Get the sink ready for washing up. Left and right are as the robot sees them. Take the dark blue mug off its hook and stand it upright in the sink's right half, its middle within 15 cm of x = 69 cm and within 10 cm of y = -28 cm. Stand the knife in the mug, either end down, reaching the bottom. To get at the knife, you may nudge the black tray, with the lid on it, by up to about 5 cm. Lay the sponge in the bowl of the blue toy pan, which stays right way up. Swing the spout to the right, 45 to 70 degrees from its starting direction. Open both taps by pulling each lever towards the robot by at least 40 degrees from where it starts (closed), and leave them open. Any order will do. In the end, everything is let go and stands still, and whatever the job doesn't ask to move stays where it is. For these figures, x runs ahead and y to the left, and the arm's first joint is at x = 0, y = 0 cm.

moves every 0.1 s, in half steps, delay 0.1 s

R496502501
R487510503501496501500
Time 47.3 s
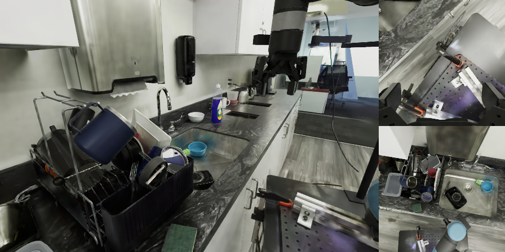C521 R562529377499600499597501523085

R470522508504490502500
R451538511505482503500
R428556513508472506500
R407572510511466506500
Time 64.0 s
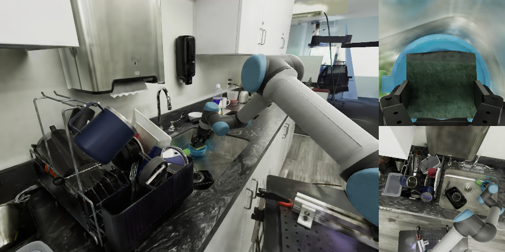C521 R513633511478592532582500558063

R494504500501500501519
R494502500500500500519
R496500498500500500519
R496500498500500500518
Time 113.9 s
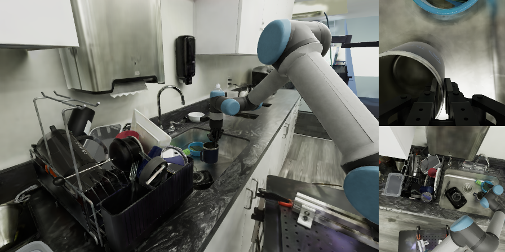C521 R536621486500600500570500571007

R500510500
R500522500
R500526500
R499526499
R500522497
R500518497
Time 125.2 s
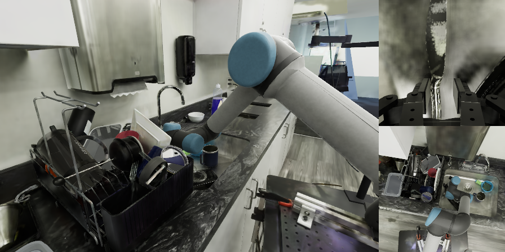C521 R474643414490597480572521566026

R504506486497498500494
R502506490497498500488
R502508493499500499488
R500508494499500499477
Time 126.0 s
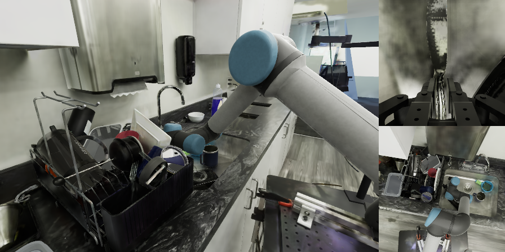C521 R475643412490597480572521566012

R501506499500500500488
R501506499500500500488
R501506499
R501506499
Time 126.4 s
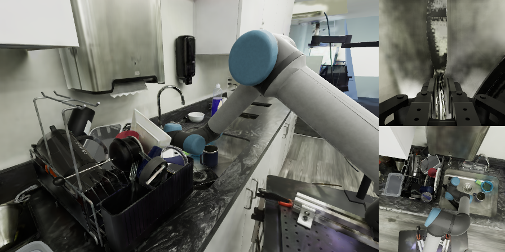C521 R475643412490597480572521566012

R501506499
R501506499
R504498502
R507492507
R509484510
R512478516
R510468518
R509460519
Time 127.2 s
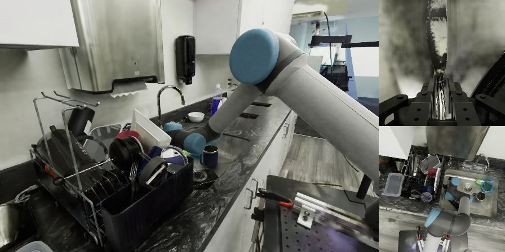C521 R476642413490597479572521566012

R509454519
R509450519
R509448519
R509448519
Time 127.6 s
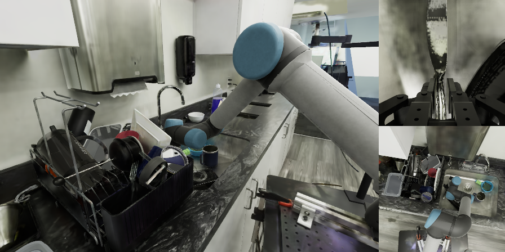C521 R477638414490597479572522566012

R507448517
R506454516
R506454516
R507454517
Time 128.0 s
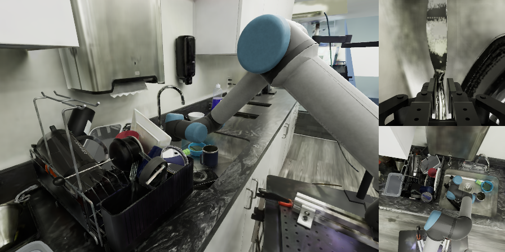C521 R478632415490597479572522566012

R507452517
R507450517
R507448517
R507446517
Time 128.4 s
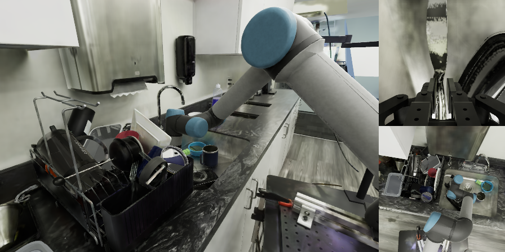C521 R478627416490597479572522566012

R509446519
R507454517
R505466514
R503476513
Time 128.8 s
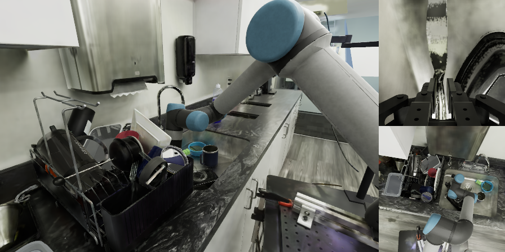C521 R479621417490597479572522566012

R502484511
R501490510
R501492510
R499496508
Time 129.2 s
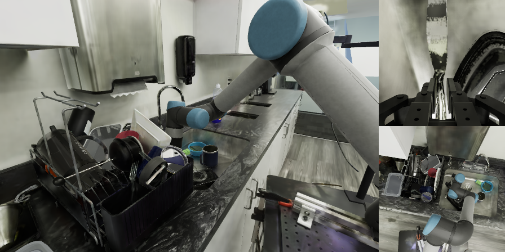C521 R480619417490597479572521566012

R500498506
hold
hold
hold
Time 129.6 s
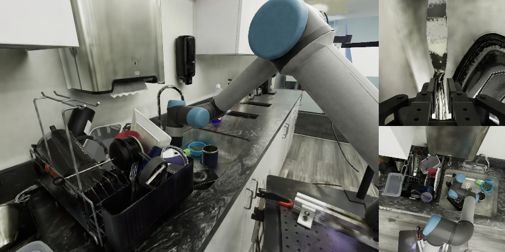C521 R480619418490597480572521566012

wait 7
R503502500499502499490
R508504509500506494490
R519506521505514488490
R532508539511524482490
R546510558516536475490
R562512576523546469490
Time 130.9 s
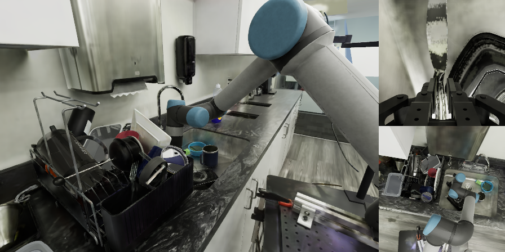C521 R481619420493598482576517563012

R575510594529556463490
R590506607535566461490
R601498619541574458490
R609490628548580457490
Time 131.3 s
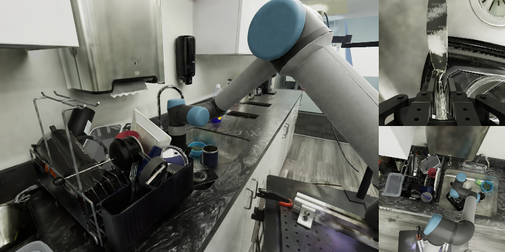C521 R489620431504600494589500546012

R617480634555584459490
R622470640560588460490
R625460641566590463490
R626448642571590466490
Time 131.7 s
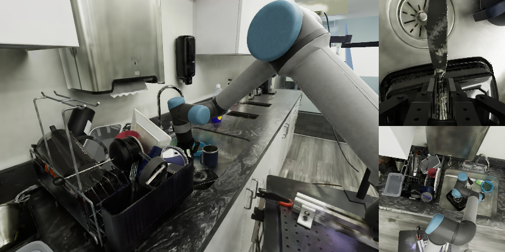C521 R503618446522597511597477511012

R625438638577588469490
R623430632581584474490
R616422624584578477490
R611418616583572479490
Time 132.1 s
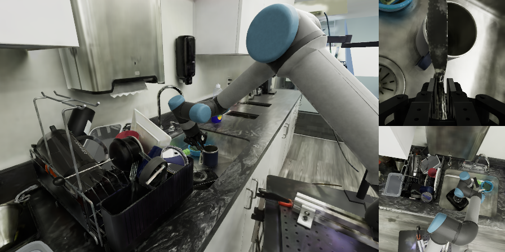C521 R517610462541587528589468468012

R601414605582566484490
R592414595579558486490
R582418583573552489490
R569424572566544493490
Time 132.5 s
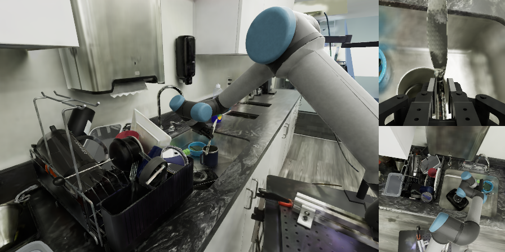C521 R529600475557571541573479435012

R557434559556536493490
R547448547546528494490
R533462535534520496490
R523478523521512497490
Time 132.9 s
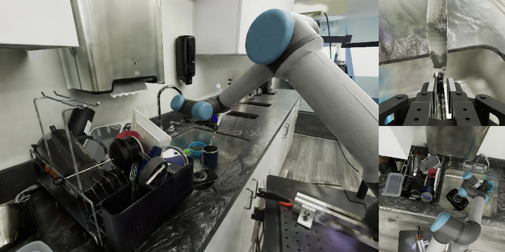C521 R536592482566558547561495421012

R515488514511506498490
R509496508507504499490
R507500505
R504502502
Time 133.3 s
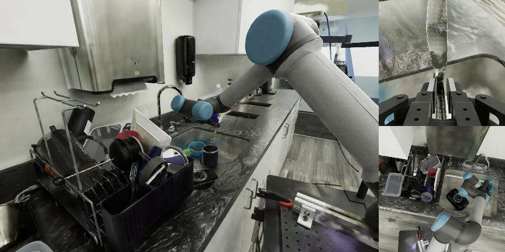C521 R538589484568554549558500419012

R504504502
R504504502
R503504500
hold
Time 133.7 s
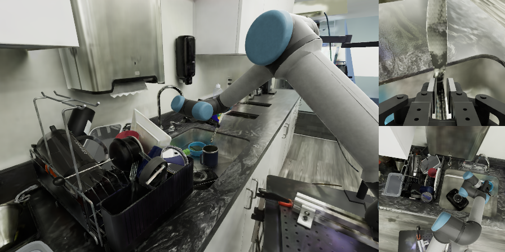C521 R539589485569554549558501418012

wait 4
R497512500
R495524497
R492534497
R490540495
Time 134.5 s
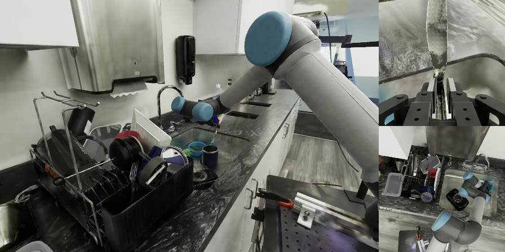C521 R539591485569554549557500418012

R488544495
R486546494
R485544495
R485544495
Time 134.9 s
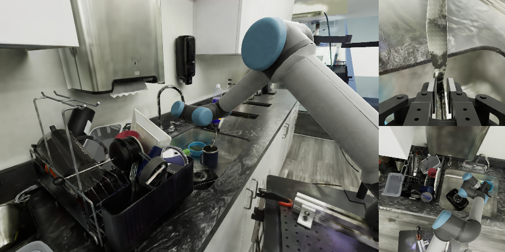C521 R538596484569554548557500418012

R485544495
R485546495
R483546493
R483546493
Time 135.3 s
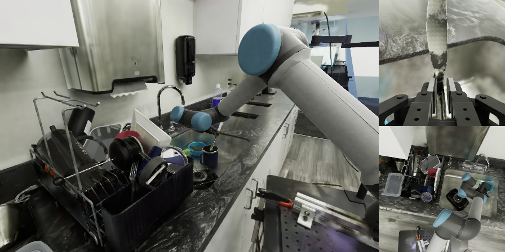C521 R538602484569554548557500418012

R483546493
R482544495
R482544495
R482544495
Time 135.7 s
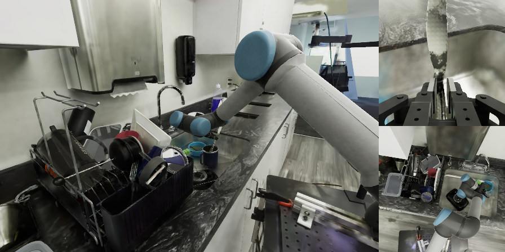C521 R537607483569554548557500418012

R483546493
R483546493
R485540495
R486534496
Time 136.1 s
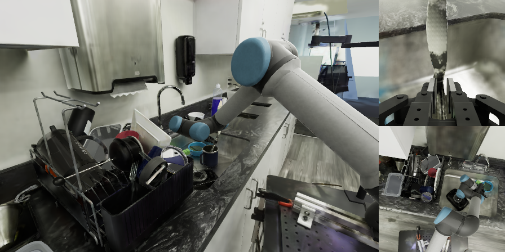C521 R535613482569554548557500418012

R486528496
R486524496
R489520497
R489514497
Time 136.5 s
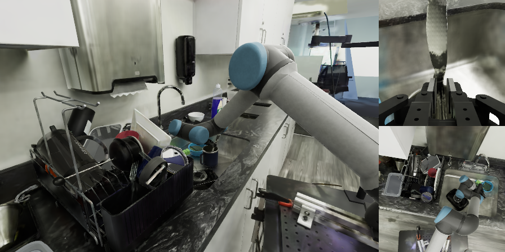C521 R535617482569554548557500418012

R490508498
R490504498499498501518
R492502499499498501518
R492500499500498500518
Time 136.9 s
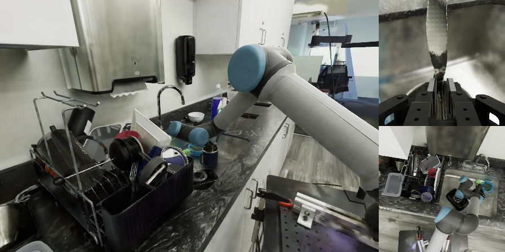C521 R534618482569554548557500418012

R492500499500498500518
R494498500500500500515
hold
hold
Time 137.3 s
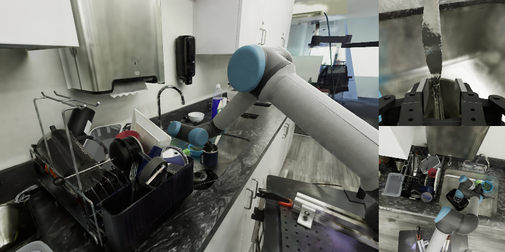C521 R533618482569554549558500418030

hold
hold
hold
hold
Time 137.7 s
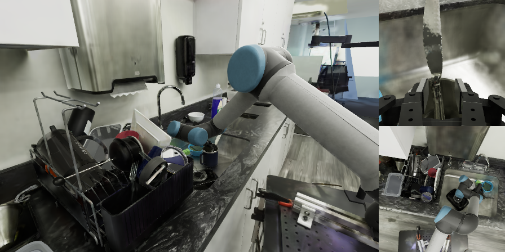C521 R533618482569554548558500418030

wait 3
R492494494
R485486489
R477480483
R469474480
R464468478
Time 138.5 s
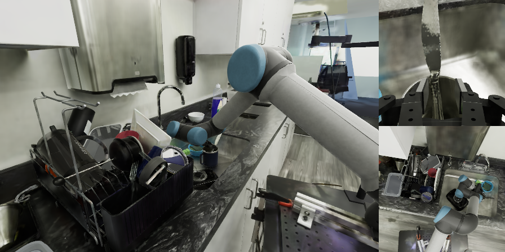C521 R532618480569554548557499418030

R463466477
R462466478
R466468480
R470462484501498501510
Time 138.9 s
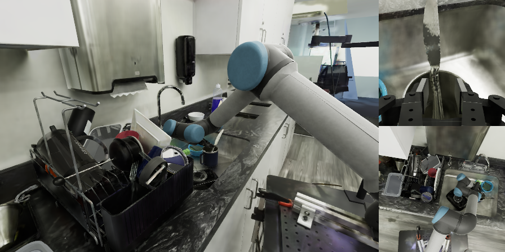C521 R529615478569554548557499418030

R474458486501498501510
R475452487501498501510
R478448487501500501510
R481454490501500501505
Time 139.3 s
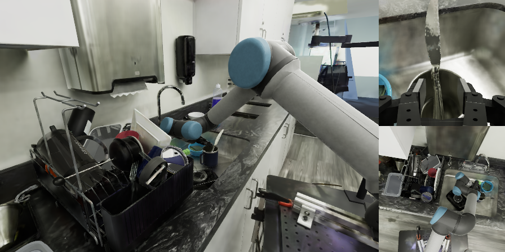C521 R526611476569554548558499418037

R481452490501500501511
R481452490501500501511
R481448490501500501511
R481446490501500501510
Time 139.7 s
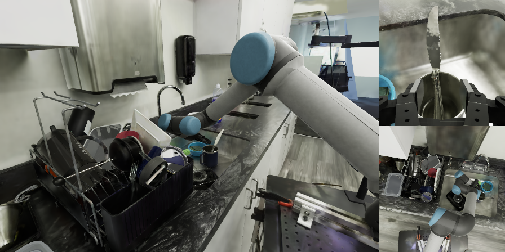C521 R524607474569554548558499418043

R482452492
R486462494
R489474497
R493482498
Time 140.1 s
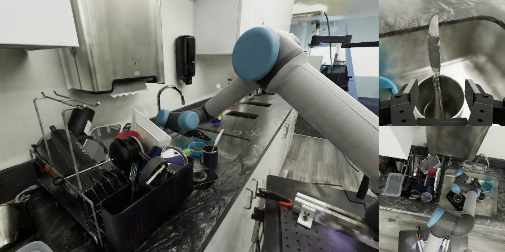C521 R522602473569554548557499418050

R494486500
R494488500
R494490500
R496490501
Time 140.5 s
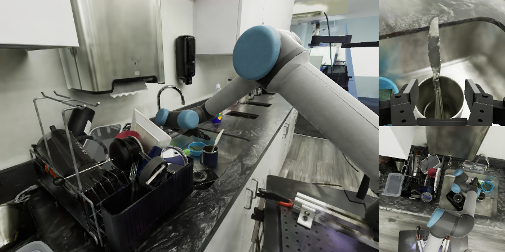C521 R522601473569554548557499418050

R497494500
R499496501
hold
hold
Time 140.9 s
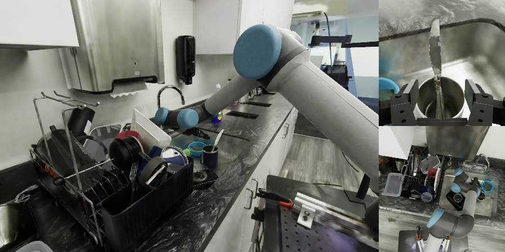C521 R521600473569554548558500418050

hold
hold
hold
hold
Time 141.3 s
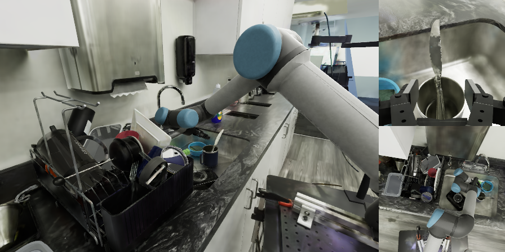C521 R521600473569554548558500418050

hold
hold
hold
hold
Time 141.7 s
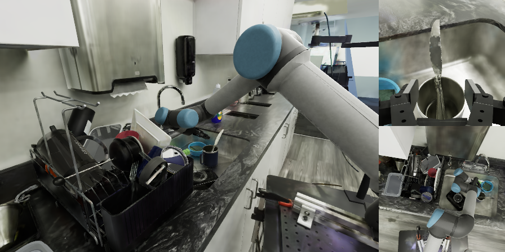C521 R521600473568554548558500418050

hold
hold
hold
hold
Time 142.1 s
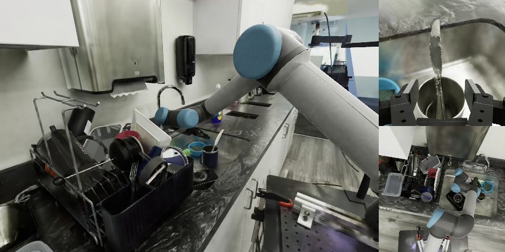C521 R521600473568554548558500418050

done
